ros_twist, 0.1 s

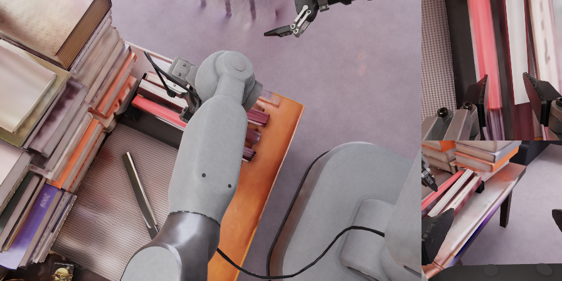R 416 -278 190, 76 52 -40, 57 -82 1, 100. L 468 -29 92, 26 0 -97, 1 -100 0, 35. Camera 289 194 965, 11 -20 -97, -88 -48 0

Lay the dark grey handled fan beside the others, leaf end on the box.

right_twist: {linear: {x: 0.000, y: 0.000, z: 0.000}, angular: {x: 0.00, y: 0.00, z: 0.00}}
right_gripper: {position: 0.100}
left_twist: {linear: {x: -0.008, y: 0.141, z: -0.002}, angular: {x: -0.03, y: 0.01, z: -0.30}}
left_gripper: {position: 0.034}
